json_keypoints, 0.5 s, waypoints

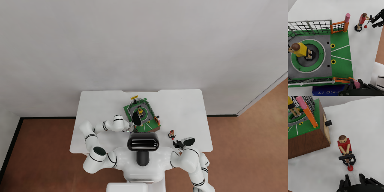R 192 -258 48, 54 38 -75, 30 -92 -25, 29. L 243 60 192, 10 -26 -96, -93 -36 0, 14. Camera -129 -25 1441, 48 2 -88, -1 -100 -2
{"right": {"points": [127.7, -303.5, 138.3, 184.5, -235.1, 54.1, 199.4, -280.2, 41.8]}, "left": {"points": [230.6, 91.0, 307.1, 227.2, 53.4, 191.9, 258.7, 65.7, 191.9]}}

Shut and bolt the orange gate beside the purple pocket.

{"right": {"points": [127.9, -303.6, 138.3, 184.6, -235.1, 54.1, 199.6, -280.4, 41.7]}, "left": {"points": [234.6, 83.5, 325.7, 236.0, 47.9, 210.5, 258.0, 56.4, 210.6]}}
